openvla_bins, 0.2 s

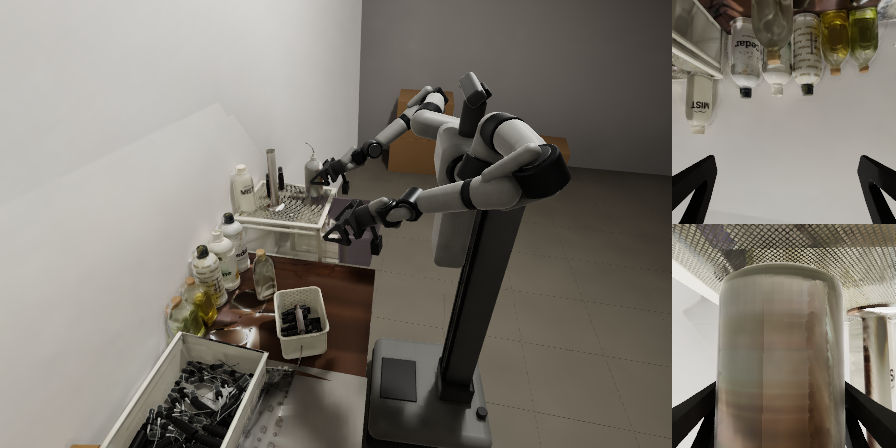R -81 -182 1593, -84 31 44, -22 55 -81, 69. L -7 11 1098, -79 28 55, -35 53 -77, 89. Camera 982, 0 -83 -56

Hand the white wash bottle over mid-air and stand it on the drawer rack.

128 128 128 128 128 128 81 128 128 128 128 128 128 255
